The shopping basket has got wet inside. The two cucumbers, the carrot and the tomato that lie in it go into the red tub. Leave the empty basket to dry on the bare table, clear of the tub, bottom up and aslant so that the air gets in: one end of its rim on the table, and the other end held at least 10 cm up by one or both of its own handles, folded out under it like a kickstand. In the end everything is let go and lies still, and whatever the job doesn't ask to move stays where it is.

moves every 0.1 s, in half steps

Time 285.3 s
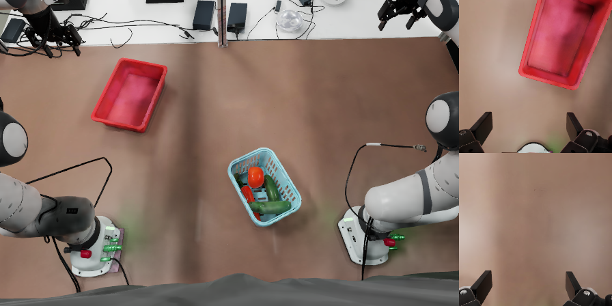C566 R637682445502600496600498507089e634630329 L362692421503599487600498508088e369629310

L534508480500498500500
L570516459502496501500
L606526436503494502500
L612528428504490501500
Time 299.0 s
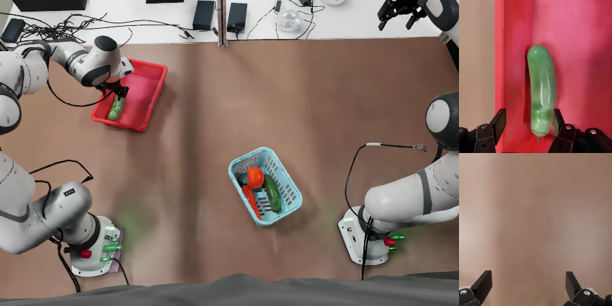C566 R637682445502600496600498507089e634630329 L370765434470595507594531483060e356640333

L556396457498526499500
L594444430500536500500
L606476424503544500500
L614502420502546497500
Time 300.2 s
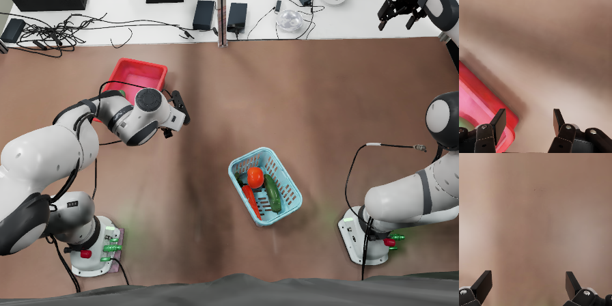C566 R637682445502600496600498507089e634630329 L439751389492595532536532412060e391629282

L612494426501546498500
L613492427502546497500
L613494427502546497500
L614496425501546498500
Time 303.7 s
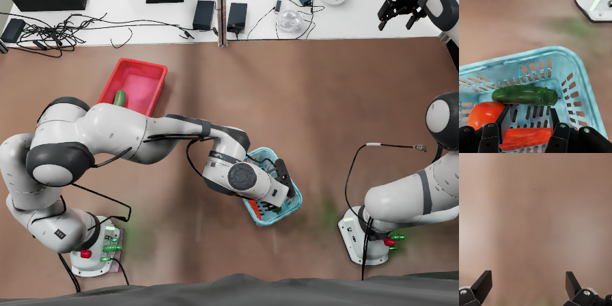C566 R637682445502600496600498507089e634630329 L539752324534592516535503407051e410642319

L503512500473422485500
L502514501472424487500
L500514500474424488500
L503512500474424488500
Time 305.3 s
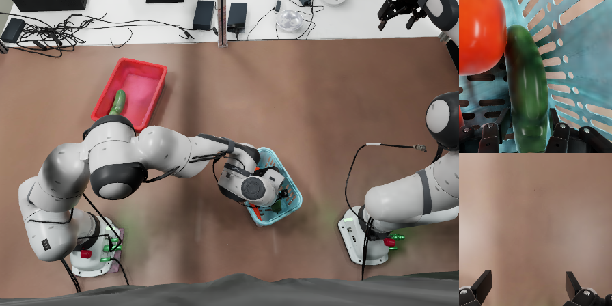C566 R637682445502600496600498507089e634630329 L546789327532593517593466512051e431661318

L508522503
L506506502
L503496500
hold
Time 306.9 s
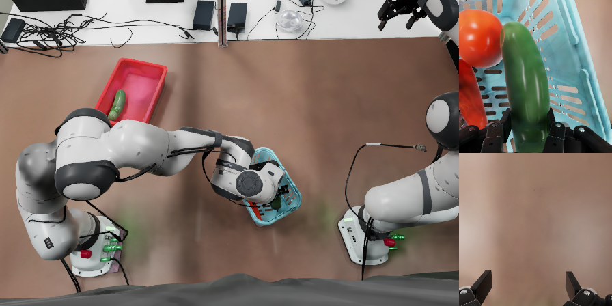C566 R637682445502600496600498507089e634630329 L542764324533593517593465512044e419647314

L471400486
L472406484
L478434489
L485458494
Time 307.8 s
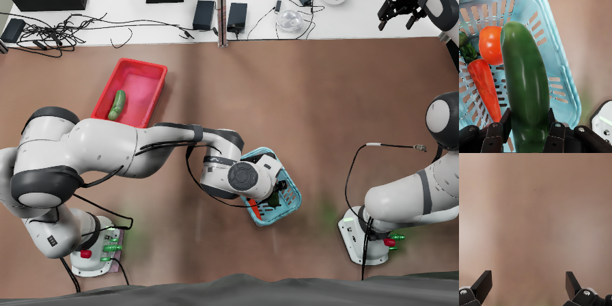C566 R637682445502600496600498507089e634630329 L537746322532593517593465512044e408637308

hold
hold
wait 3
L469500522500502503490
L435500544500504503490
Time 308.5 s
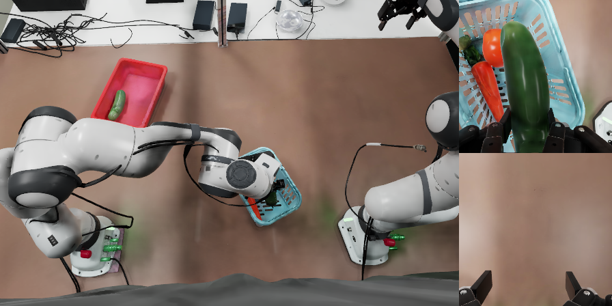C566 R637682445502600496600498507089e634630329 L533746325531594517594467511044e405636307

L400500568502506504490
L389500570502508504490
L386502570499508504490
L390500573499508504490
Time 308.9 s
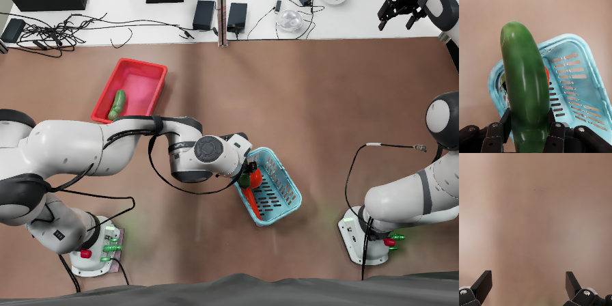C566 R637682445502600496600498507089e634630329 L509746341528595516595471506044e392630300

L390502573499508504490
L394500571499510504490
L391498574501510506490
L388500574501508506490
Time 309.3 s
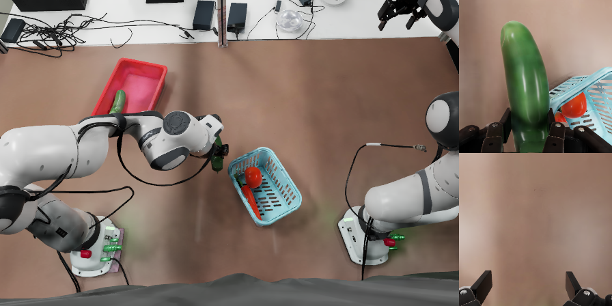C566 R637682445502600496600498507089e634630329 L486747357525596515597475500044e383627292

L390500573501508506490
L391500574499508504490
L391500574501508506490
L391500574501508506490
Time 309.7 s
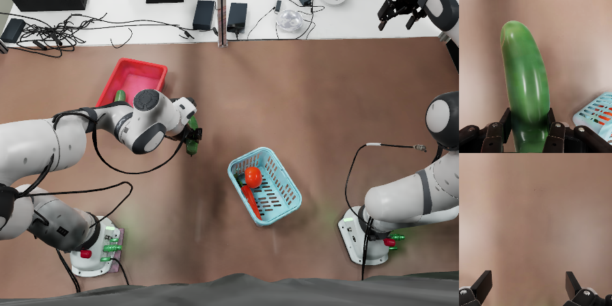C566 R637682445502600496600498507089e634630329 L462747373521597514598479494044e377627289

L391500574501508506490
L390500576501508506490
L392500577501508506490
L390502576501508506490
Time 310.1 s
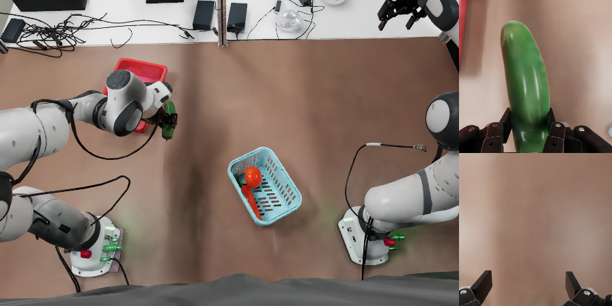C566 R637682445502600496600498507089e634630329 L438747389518597514598483488044e374626290

L392500577501508506490
L392502577501510506490
L392502580500510507490
L390502578500508507490
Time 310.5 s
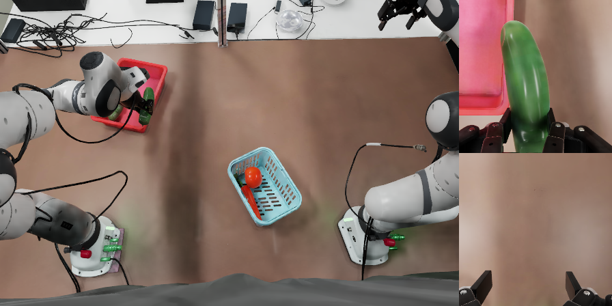C566 R637682445502600496600498507089e634630329 L414747405515598513598487482044e372627296

L391502581500508507490
L390502578501508506490
L398524574501508506490
L405544569501508506490
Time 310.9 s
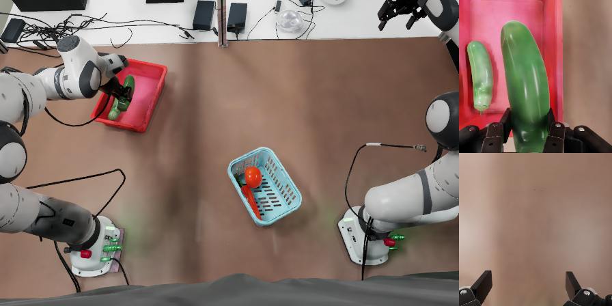C566 R637682445502600496600498507089e634630329 L391750420512598513597492476044e372628307

L439584549499504504490
L462606534500502503490
L492620514
L498616509
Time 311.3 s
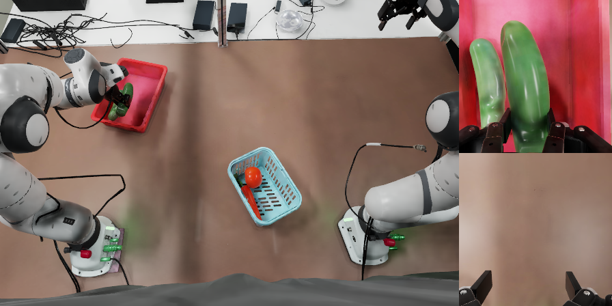C566 R637682445502600496600498507089e634630329 L384773425510599512597493475044e375634325

L502596504
L501580506
L501554506
L500542507
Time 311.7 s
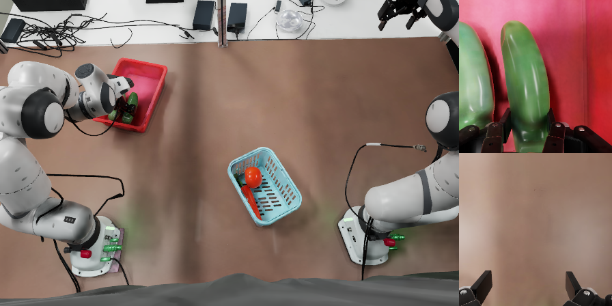C566 R637682445502600496600498507089e634630329 L384788425510599512597493475044e377640336

L501518506
L501506506
L500498503
hold
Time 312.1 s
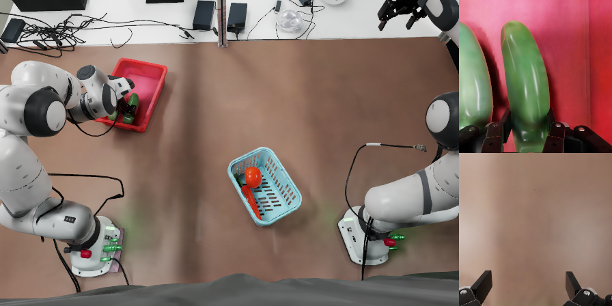C566 R637682445502600496600498507089e634630329 L384790426510599513597493475044e377641337

hold
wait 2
L500498503500500500514
L500498503500500500513
L500498500500500500513
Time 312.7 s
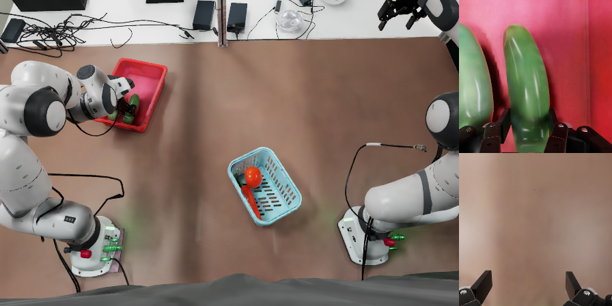C566 R637682445502600496600498507089e634630329 L384789426510599513596493475052e377641337

L500500497500500500508
L500460497
L497418498
L513380489
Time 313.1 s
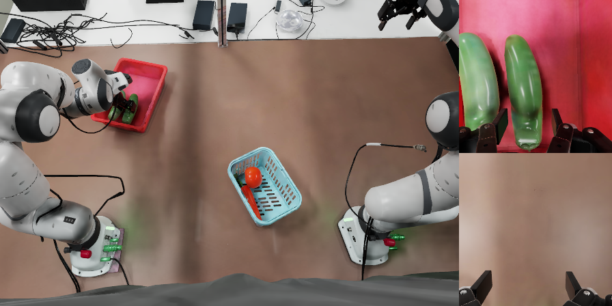C566 R637682445502600496600498507089e634630329 L385778426511598514596493475057e377637330

L526378482499498502500
L572426459498494503500
L603470437498490506500
L622496428498490506500
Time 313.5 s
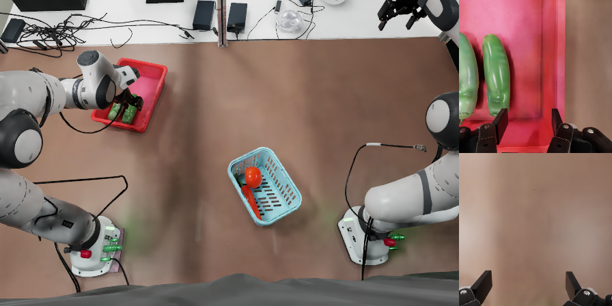C566 R637682445502600496600498507089e634630329 L401764416508599512598494479057e376630314

L616488434500490507500
L608478438498490506500
L611482433498490506500
L616484434499490504500
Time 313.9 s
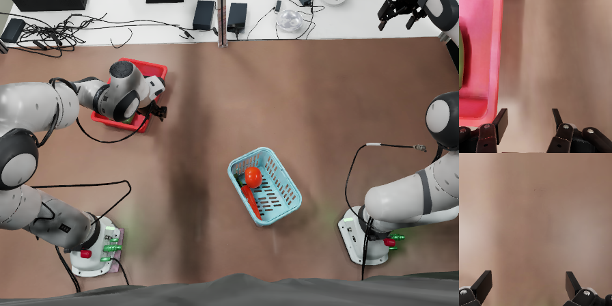C566 R637682445502600496600498507089e634630329 L426761402504599512599498486057e379629307

L615484435500490507500
L613482437498490506500
L615482438498490506500
L612486438498490506500
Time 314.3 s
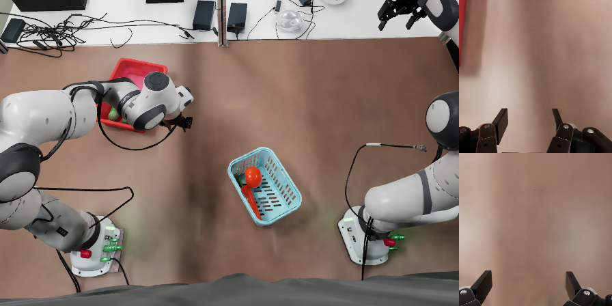C566 R637682445502600496600498507089e634630329 L451757387500599510600501493057e384629305

L615486438498490506500
L618484438498490506500
L617484439498490506500
L617486439500490507500
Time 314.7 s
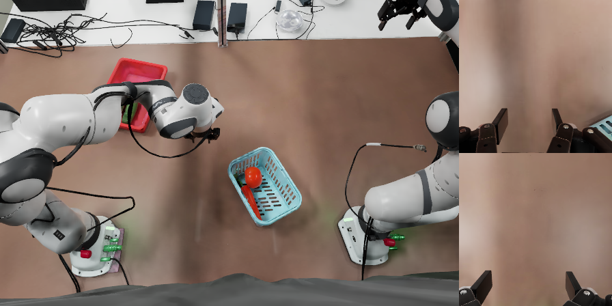C566 R637682445502600496600498507089e634630329 L476754373495599509600505500057e392631308

L617484439501490506500
L617484439499490504500
L618484438498490506500
L618484440498490506500
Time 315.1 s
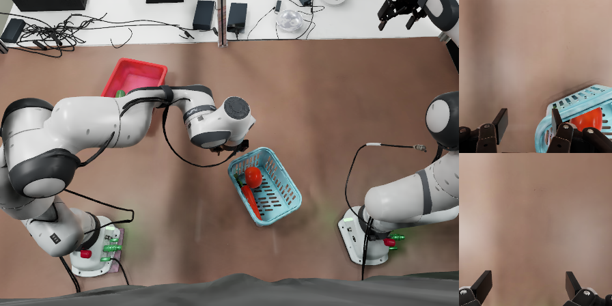C566 R637682445502600496600498507089e634630329 L500750359492599507599508507057e403637313

L621484440500490507500
L611484443500490507500
L606484446498490506500
L579488464499494504500
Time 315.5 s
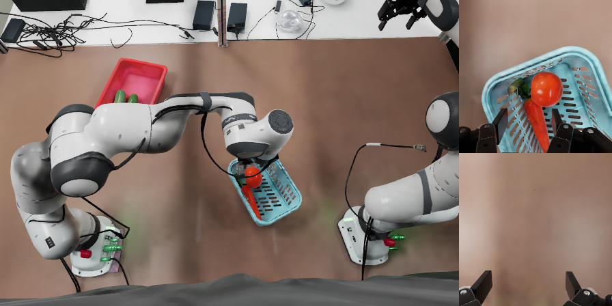C566 R637682445502600496600498507089e634630329 L523747346487599505598512513057e418647316

L551492478500496503500
L519496494
L504498501
L499500504
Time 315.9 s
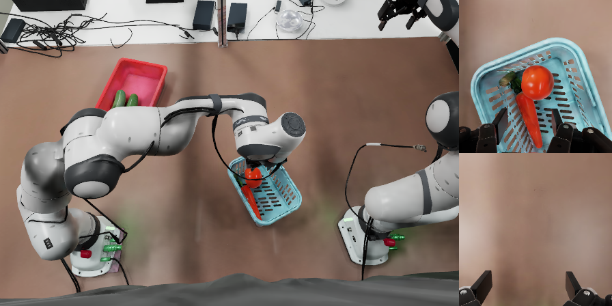C566 R637682445502600496600498507089e634630329 L527746344487599505598513514057e423651316

hold
hold
hold
L492540511497502490532
L486578522494506481532
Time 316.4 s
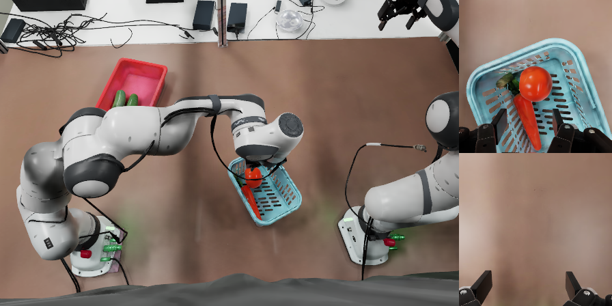C566 R637682445502600496600498507089e634630329 L527751345490599505599509513063e422651317

L479614522493504482530
L486614512495502489521
L502600497500502497512
L504592501
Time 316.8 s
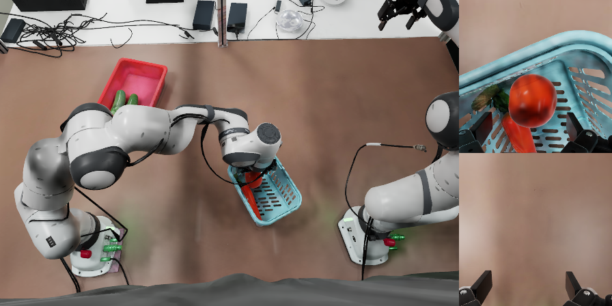C566 R637682445502600496600498507089e634630329 L524774347496600502599503511088e422653322

L501568506
L502550507
L504536505505500494500
L509534504509500492500
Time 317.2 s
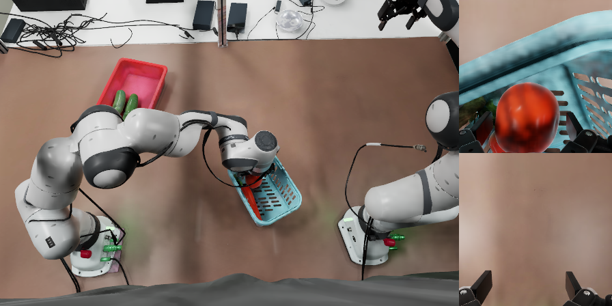C566 R637682445502600496600498507089e634630329 L525785348499600504599501511088e426657323

L510530503518500486500
L517524507523498482500
L515520506523498479500
L511518508520498483500
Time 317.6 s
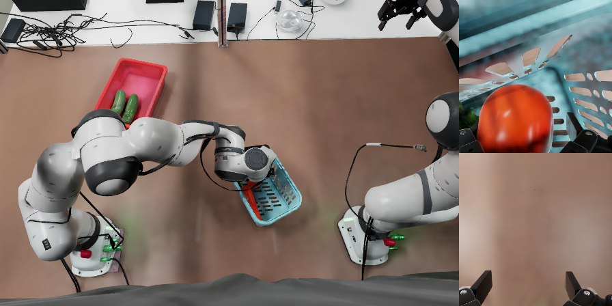C566 R637682445502600496600498507089e634630329 L528790350511598518599487510088e428657319

L507510508513500489500
L500504500
L499506502
L498504503
